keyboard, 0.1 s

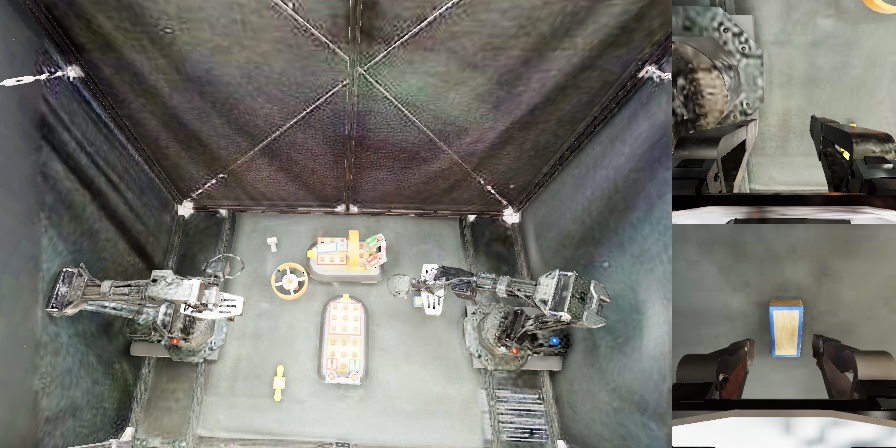R 282 1173 318, 0 100 0, -5 0 -100, 52. L -308 1028 226, 1 100 0, 100 -1 -3, 46. Camera 1228, 0 90 44, 100 0 0

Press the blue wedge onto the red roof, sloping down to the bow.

-
